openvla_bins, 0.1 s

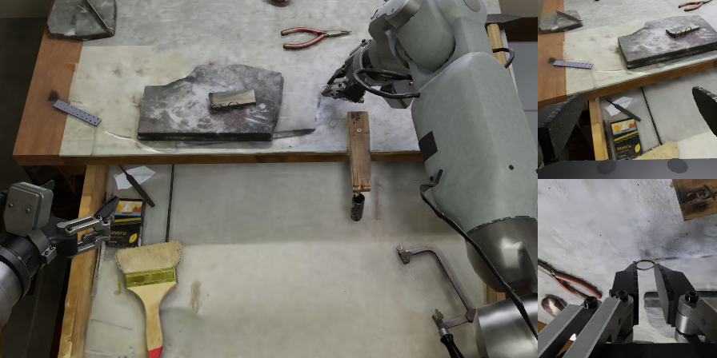R 91 -138 1063, -38 11 92, -46 84 -29, 18. L -233 17 882, 27 -45 85, 96 21 -19, 84. Camera 859, -5 -52 -85

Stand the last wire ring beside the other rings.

127 128 125 131 131 114 34 128 128 128 128 128 128 213
